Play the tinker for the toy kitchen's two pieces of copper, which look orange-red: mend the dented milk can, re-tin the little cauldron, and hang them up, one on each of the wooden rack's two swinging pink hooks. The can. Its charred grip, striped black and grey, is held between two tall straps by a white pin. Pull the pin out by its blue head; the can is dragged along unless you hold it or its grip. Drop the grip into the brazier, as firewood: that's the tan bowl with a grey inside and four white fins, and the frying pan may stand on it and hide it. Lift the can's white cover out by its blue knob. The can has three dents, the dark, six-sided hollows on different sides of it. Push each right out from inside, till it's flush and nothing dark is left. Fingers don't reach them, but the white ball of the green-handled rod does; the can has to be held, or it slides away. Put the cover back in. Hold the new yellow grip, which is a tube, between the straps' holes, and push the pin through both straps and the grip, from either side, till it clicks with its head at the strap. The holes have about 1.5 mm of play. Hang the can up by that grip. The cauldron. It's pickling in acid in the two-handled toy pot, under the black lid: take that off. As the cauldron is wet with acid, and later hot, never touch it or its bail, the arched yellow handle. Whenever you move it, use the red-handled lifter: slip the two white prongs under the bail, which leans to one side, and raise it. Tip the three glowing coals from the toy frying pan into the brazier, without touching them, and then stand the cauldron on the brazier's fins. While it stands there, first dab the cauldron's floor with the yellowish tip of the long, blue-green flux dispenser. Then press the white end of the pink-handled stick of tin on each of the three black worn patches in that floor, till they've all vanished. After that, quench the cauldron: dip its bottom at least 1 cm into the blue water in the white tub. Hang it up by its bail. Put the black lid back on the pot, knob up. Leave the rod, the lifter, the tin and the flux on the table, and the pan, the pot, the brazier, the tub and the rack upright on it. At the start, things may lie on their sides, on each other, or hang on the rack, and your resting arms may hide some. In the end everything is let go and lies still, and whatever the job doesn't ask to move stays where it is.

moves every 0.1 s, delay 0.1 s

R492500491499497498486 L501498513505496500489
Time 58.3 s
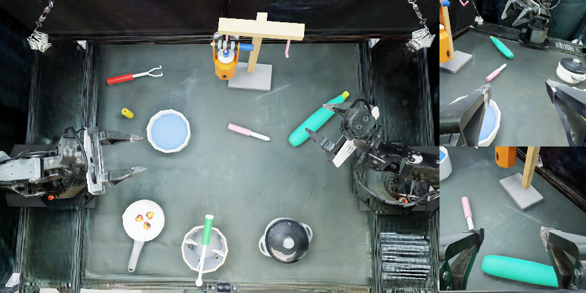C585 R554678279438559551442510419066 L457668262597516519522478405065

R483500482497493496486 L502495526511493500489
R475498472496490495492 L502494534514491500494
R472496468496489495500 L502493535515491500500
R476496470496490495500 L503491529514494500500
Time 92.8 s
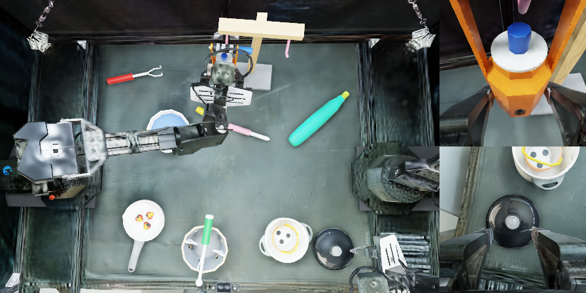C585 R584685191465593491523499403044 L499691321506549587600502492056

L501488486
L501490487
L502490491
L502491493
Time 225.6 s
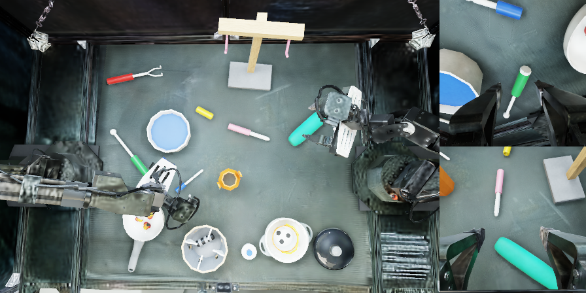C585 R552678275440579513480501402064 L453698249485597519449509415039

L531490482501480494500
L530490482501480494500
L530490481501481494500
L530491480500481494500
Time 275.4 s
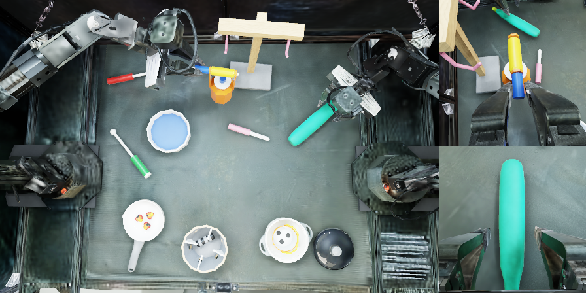C585 R578701289465587466570501429051 L490659309577563491489500401013

L504495513
L504496512
L504495511
L504495511
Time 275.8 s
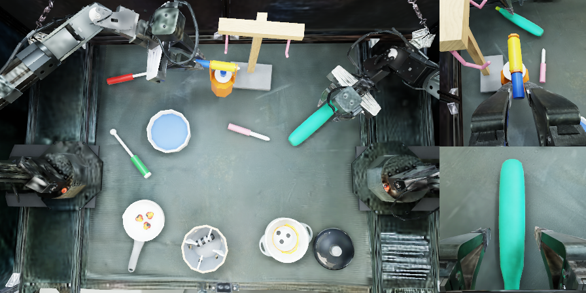C585 R578701289465587466570501429051 L490659312577563491488500401013

L504496508
L503495506
L503495504
L503495503
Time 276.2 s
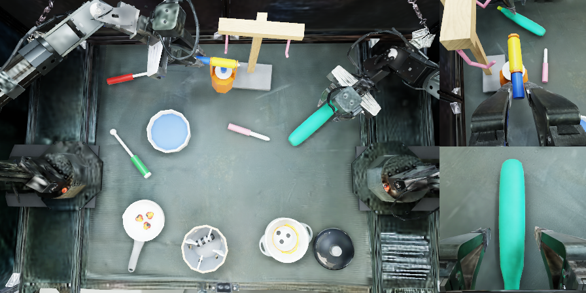C585 R578701289465587466570501429051 L490659314577563491489499401013

L503495503
L503495503
L503496502
L502497502
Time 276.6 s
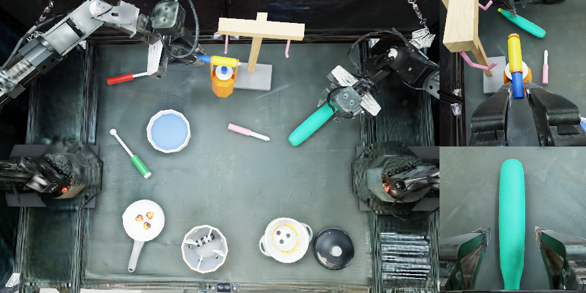C585 R578701289465587466570501429051 L491658314578562491489499401013

L500499502
hold
hold
hold
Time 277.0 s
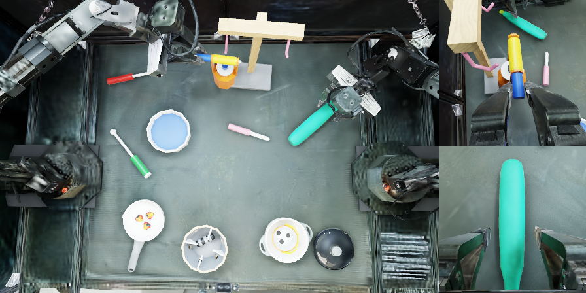C585 R578701289465587466570501429051 L491658315579561491489499401013

hold
hold
hold
hold
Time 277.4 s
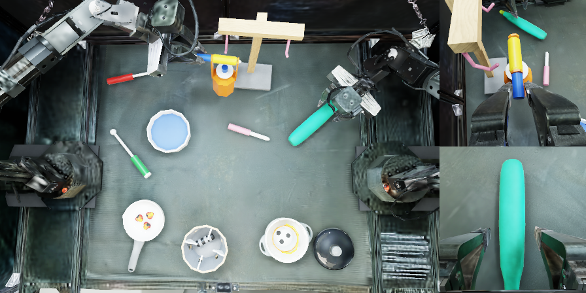C585 R578701289465587466570501429051 L491658315579561491489499401013

hold
hold
hold
hold
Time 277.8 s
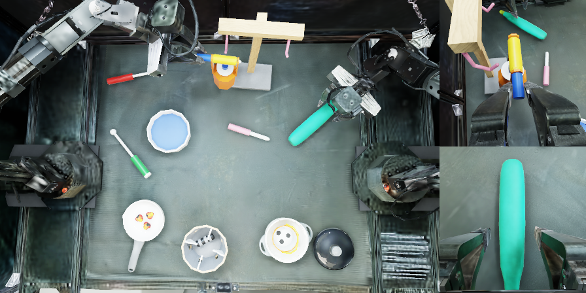C585 R578701289465587466570501429051 L491658315579561491489499401013

hold
hold
hold
hold
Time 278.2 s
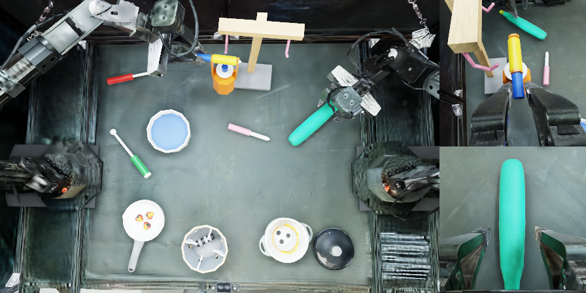C585 R578701289465587466570501429051 L491658315579561491489499401013

hold
hold
hold
hold
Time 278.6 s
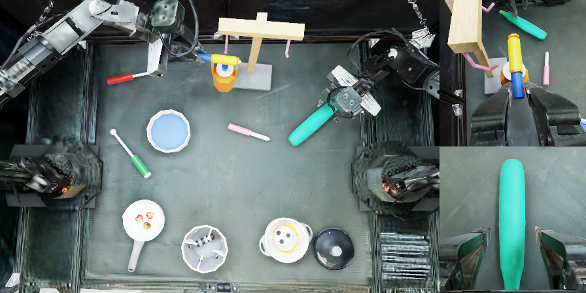C585 R578701289465587466570501429051 L491658315579561491489499401013

hold
hold
hold
hold
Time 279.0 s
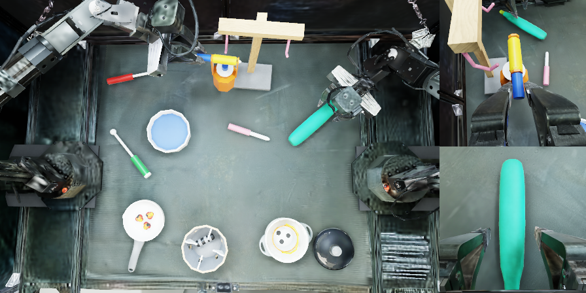C585 R578701289465587466570501429051 L491658315579561491489499401013

hold
hold
hold
hold
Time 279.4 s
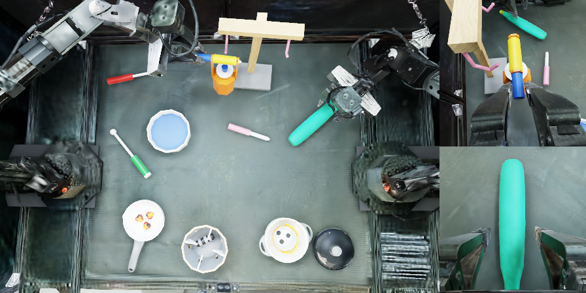C585 R578701289465587466570501429051 L491658315579561491489499401013

hold
hold
hold
hold
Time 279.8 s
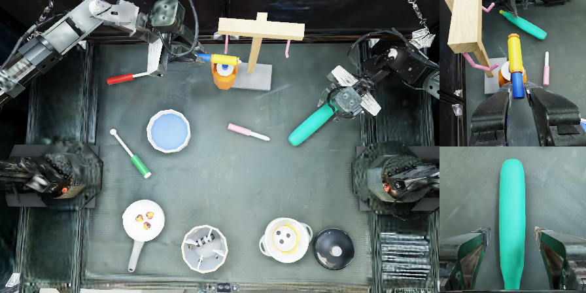C585 R578701289465587466571501429051 L491658315579561491489499401013

hold
hold
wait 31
R500500500500500500513 L501500508
R500500500500500500513 L502500514500499500490
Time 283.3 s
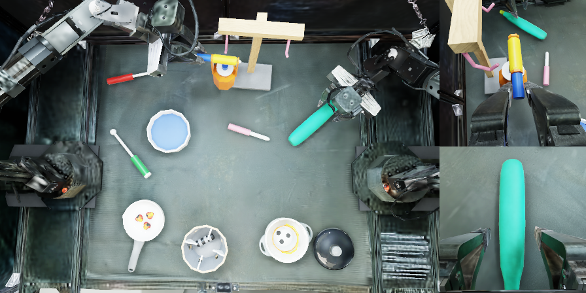C585 R578701289465587466570501429054 L491658315579561491489499401013

R500500500500500500507 L501500521500498500490
L500501524500497501490
R499507500 L500503523
R498514499 L501506520
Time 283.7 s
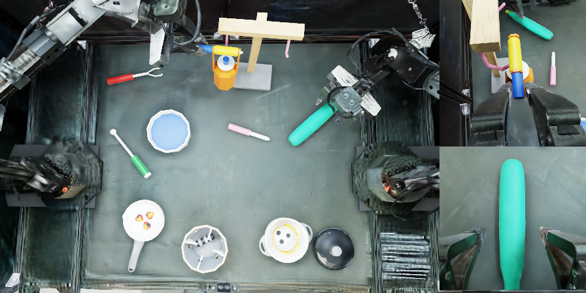C585 R578701289465587466570501429063 L492658321579561492491499400013

R498521497 L500508516
R499522495 L500507511
R498519495 L500506507
R498513495 L500503505
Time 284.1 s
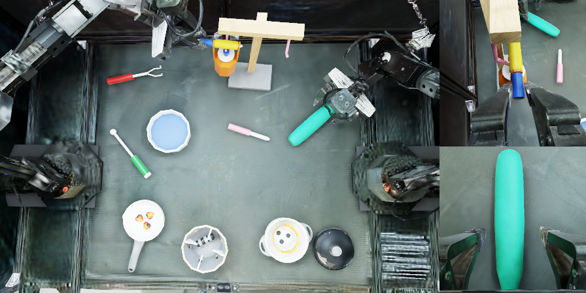C585 R577707290464587467570501428063 L492661325578562493492499400013

R498511495 L500502504
R498511494 L500504504
R498511494 L500505503
R498510494 L499506502
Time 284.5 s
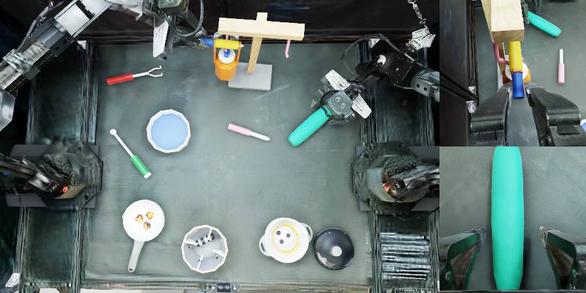C585 R577711290464587467569501428063 L492661326579562493491499400013

R499510494 L498507502
R499509494 L498507501
R499507494 L498507501
R499504494 L498505501
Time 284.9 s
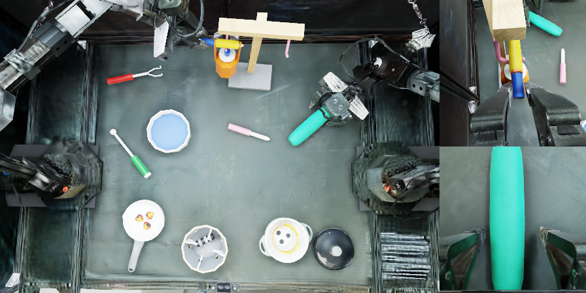C585 R576714290464587467569501428063 L493662326579561493492500400013

R499503494 L498504501
R499502494 L498505501
R500502494 L499505501
R500501494 L499504501
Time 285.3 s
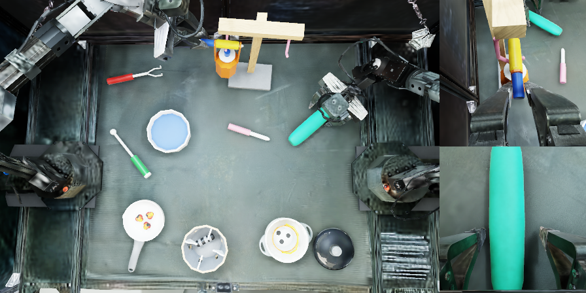C585 R576714289464587467569501428063 L493663326579561493492500400013

R500501494 L499502501
R500501496
R500500497
R500500499
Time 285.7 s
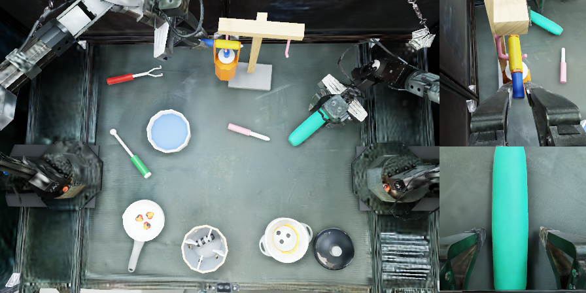C585 R576715288465587466570501429063 L492663326579561493492499400013

hold
hold
hold
hold
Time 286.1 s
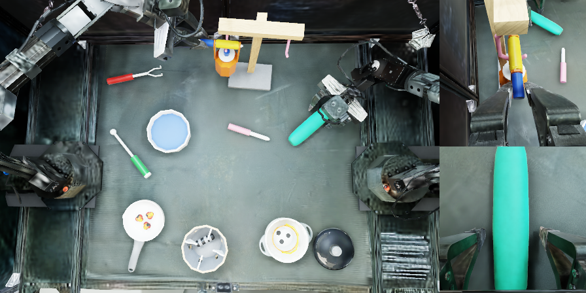C585 R576715288465587466570501429063 L492663326579561493492499400013

hold
hold
hold
hold
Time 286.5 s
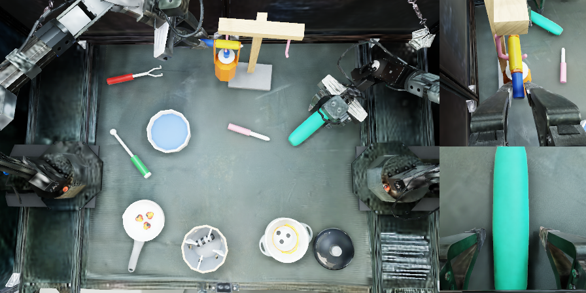C585 R576715288465587466570501429063 L492663326579561493492499400013

hold
hold
hold
hold
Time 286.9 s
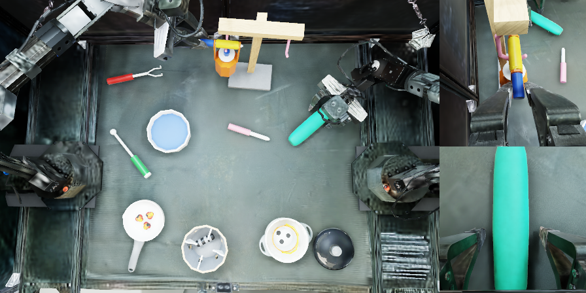C585 R576715288465587466570501429063 L492663326579561493492499400013

hold
hold
hold
hold
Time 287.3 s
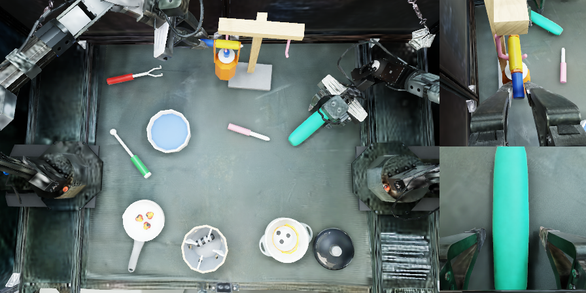C585 R576715288465587466570501429063 L492663326579561493492499400013

hold
hold
hold
hold
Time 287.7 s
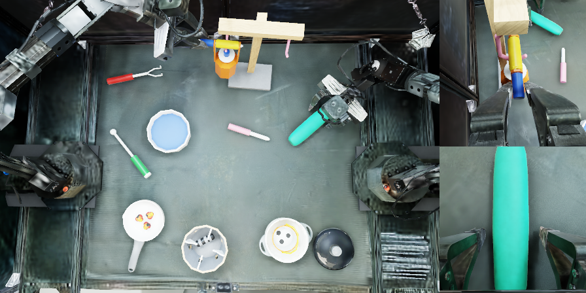C585 R576715288465587466570501429063 L492663326579561493492499400013

hold
hold
hold
hold
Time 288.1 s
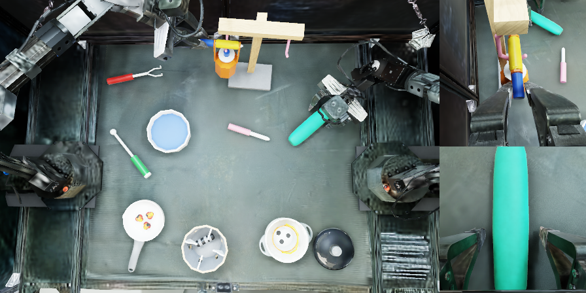C585 R576715288465587466570501429063 L492663326579561493492499400013

hold
hold
hold
hold
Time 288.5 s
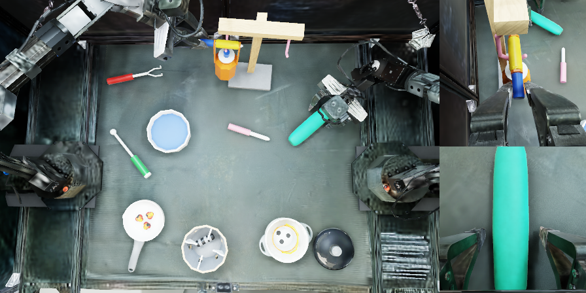C585 R576715288465587466570501429063 L492663326579561493492499400013

hold
hold
hold
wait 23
R500500501500501500460 L500501500500499500530
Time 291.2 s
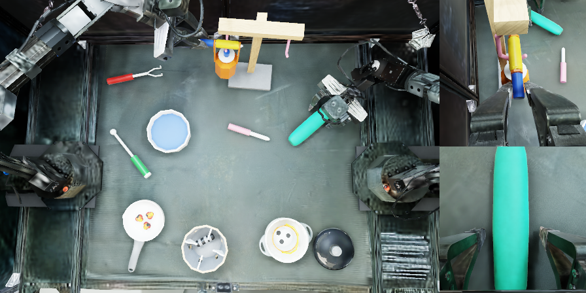C585 R576715288465587466570501429063 L492663326579561493492499400013

R500500500500501500460 L499500500500499500530
R500500501500500500460 L500500500500500500523
R500500500500500500460 L500499498500500500505
R500500500500501500460
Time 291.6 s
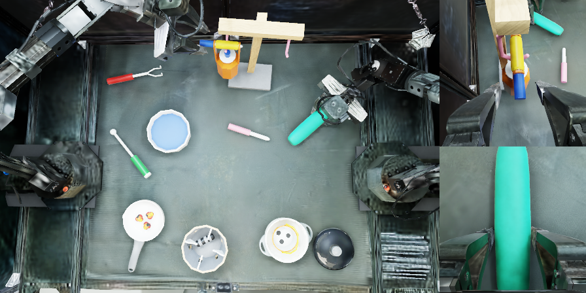C585 R576715288465587466570501429041 L492663327579561493492499400042

R500500500500500500460
hold
hold
hold
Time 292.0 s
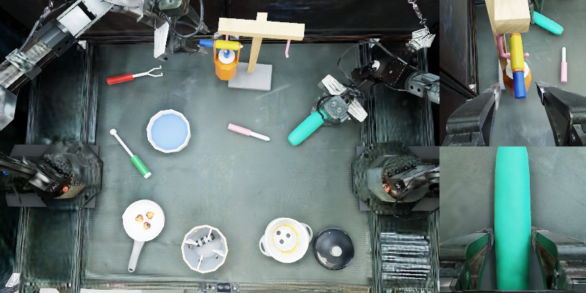C585 R576715288465587466570501429041 L492664327579562493492499400042

L489491501
L480483502
L469483505500499501500
L460488509500497503500
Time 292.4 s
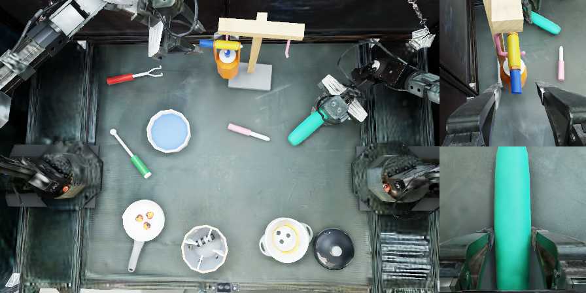C585 R576715288465587466570501429041 L488661326578562493492500400042

L464492508500497503500
R501489501 L469507508499496505500
R502478502 L472520507499495508500
R503473504 L474526507499494509500
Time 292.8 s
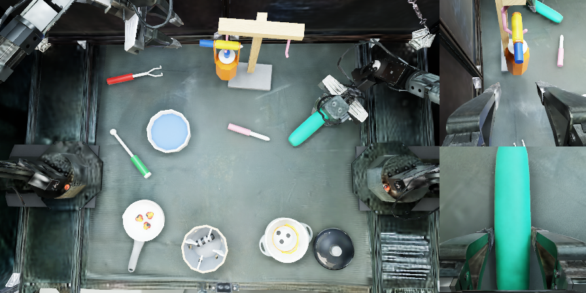C585 R577713287465587465570500429041 L476660329575565496496499400042

R490474503503503499490 L472528507499494509500
R478476499503506498490 L470529507499494509500
R471478496504505498490 L471528507499494509500
R466487491504505499490 L472526506500494509500
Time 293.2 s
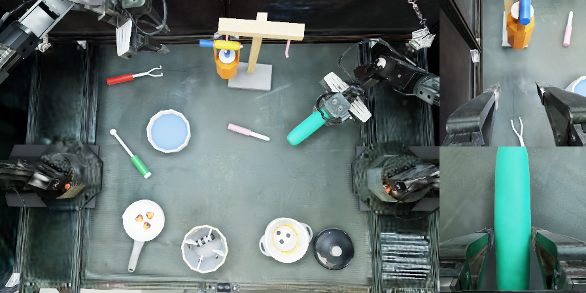C585 R573705285466588467567498425041 L466670331568573500502498400042

R464495488504506499490 L472526503500495509500
R462499485504507499490 L471526503500495509500
R473500489503505500490 L478519503499496506500
R475499486502505501490 L478518502499496506500
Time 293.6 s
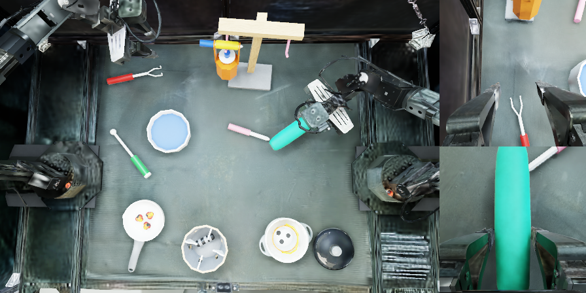C585 R561703280466590472561499421041 L457678331560580504508499400042

R473499482501508502490 L475521500499496507500
R468499476501508502490 L471524500499495508500
R476499483502505502490 L479517501500496506500
R478497481501505502490 L478518499499497507500
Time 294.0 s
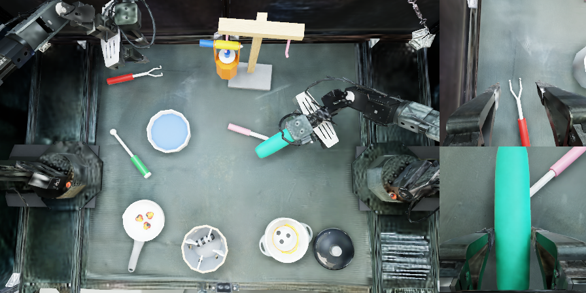C585 R552703272463590476555500416041 L448685331553585505512499401042

R476496478500508503490 L475520497499497508500
R472496471500508504490 L470524497499496508500
R479497479500505503490 L477518499499496506500
R482503481500504503490 L475518497499497507500
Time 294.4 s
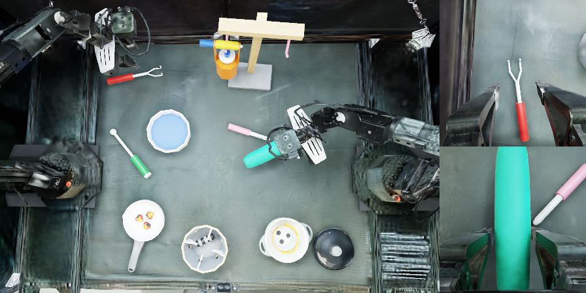C585 R544703262459589478548500412041 L440691330546589507515499401042

R484507482499506503490 L473520494499497508500
R484510481499505503490 L472520494499497508500
R489510484499504502490 L478517495499497506500
R493512494500503501490 L482514496499498505500
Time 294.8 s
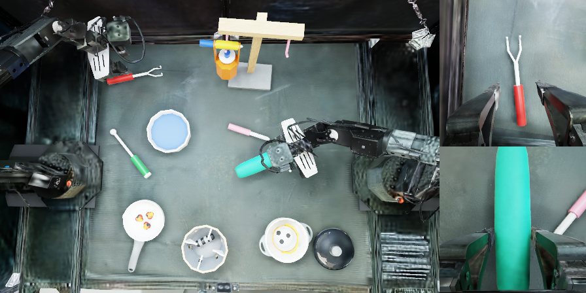C585 R539705255455587479544501410041 L431697328538592507518500402042

R497515499 L484512496499498504500
R499515502 L485511496499499504500
R499513502 L487509497499499503500
R499511501 L489508498499499503500
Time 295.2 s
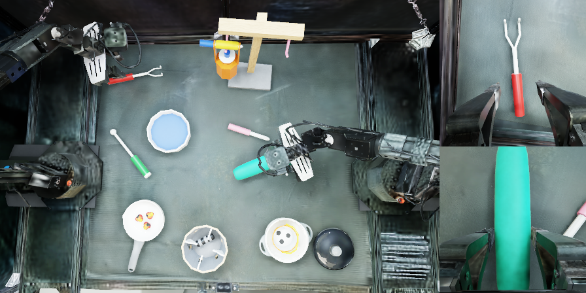C585 R538709254455587480542501409041 L427700326534594507519501402042

R499510501 L490508498499499503500
R499510501 L491508498499499503500
R499510501 L490508497499498502500
R499509501 L491507498
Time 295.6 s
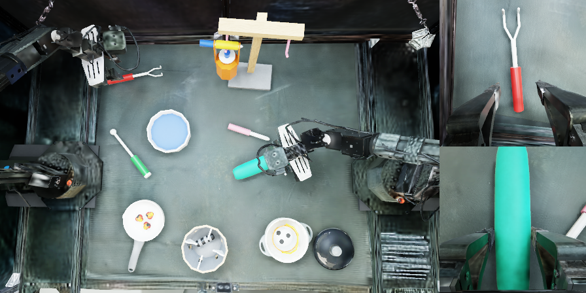C585 R538713254454587480542501409041 L424701325531595507520501402042

R500506501 L493505499
R499503501 L495504500
R499502501 L498504499
R500502501 L497503500
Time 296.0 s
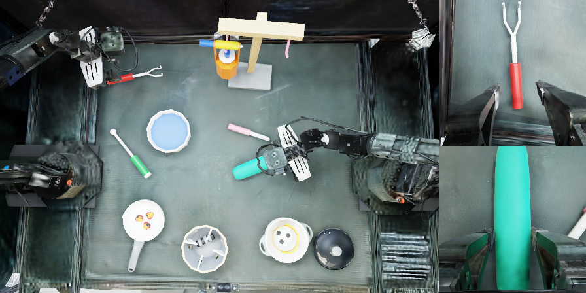C585 R538714254454587480541501409041 L422702325531595508521501402042

L498504500
L498503500
L499503499
L499503500
L499503500
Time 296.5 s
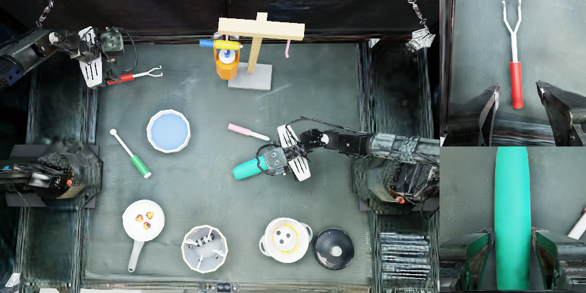C585 R538714254454587480541501409041 L422702325531595508521501402042

L500501499
hold
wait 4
R499499500500500500520
R499499500500500500520
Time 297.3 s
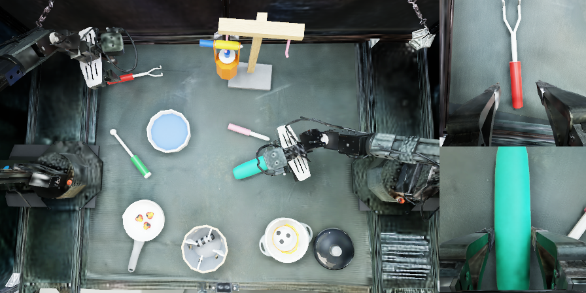C585 R538715254455587480541501409041 L422703325531595507521501402042

R499500500500500500516
hold
hold
hold
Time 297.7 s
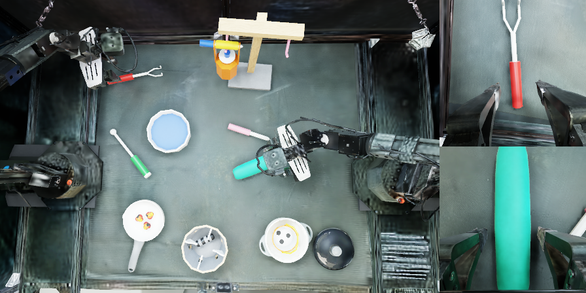C585 R538715254455587480542501409058 L422703325530595507521501402042

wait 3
R502485501 L500508501500500501500
R503470502 L501514502
R502473502 L500512500
R502470503 L502513500
R502465505 L503516499
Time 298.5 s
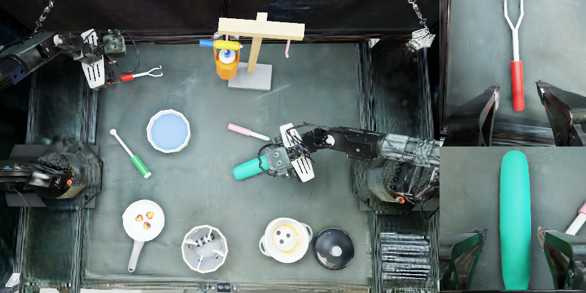C585 R539707253455587479541499409058 L421706325529595507522501403042

R502462505 L503517500
R501469506 L503514499
R501475506 L503512499
R500478506 L503511499
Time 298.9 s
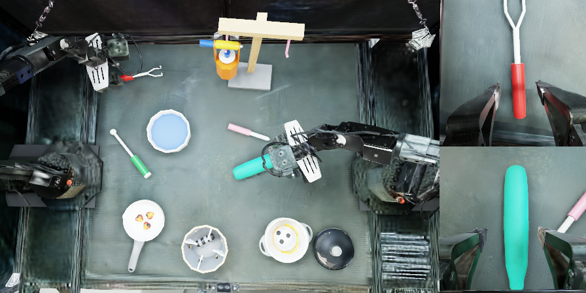C585 R539697253456587479542500409058 L422711325529595507523501403042

R500479506 L502510500
R500482505 L502508499
R499485506 L503506499
R499487506 L502506499
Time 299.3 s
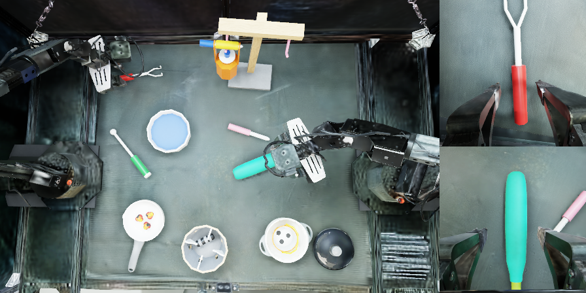C585 R540691253456587479543500410058 L422714325530595507523501403042

R499487506 L503505499
R500488506 L503505499
R500488505 L503505498
R499491505 L501504499
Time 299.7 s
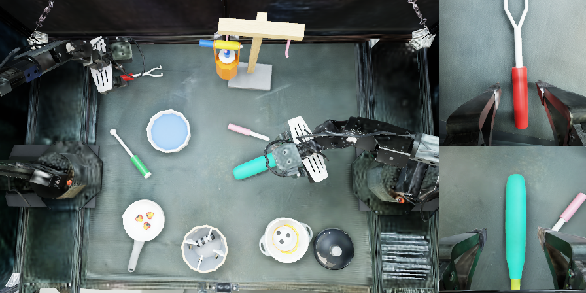C585 R540688253456587479543500410058 L422716325530595508523501403042

R499493506 L502503498
R499495505 L502501498
R498495506 L502501499
R498496506 L502501498
